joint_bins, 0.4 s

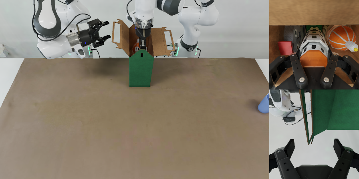R joints -1 -17 1 -148 70 68 -45, 249 -136 297, -51 86 0, -1 0 -100, 80. L joints -13 -17 -38 -126 -11 113 48, 310 35 205, 1 0 -100, -100 0 -1, 63. Camera 1045 -31 878, -58 3 -81, 2 100 2

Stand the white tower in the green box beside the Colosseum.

128 128 128 128 128 128 128 233 128 129 127 124 128 133 128 69
